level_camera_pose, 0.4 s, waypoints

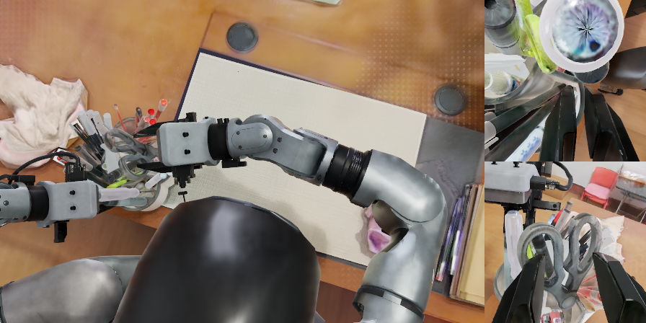R -138 530 105, -96 29 -4, -9 -16 98, 35. L -216 623 38, 61 79 7, 6 4 -100, 7. Camera 705, 0 99 16, 100 0 0
R465632276404529496491484598035 L446656259561579507506504400007

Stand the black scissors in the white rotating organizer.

R482632279408538492489494599034 L446656259561579507506504400006
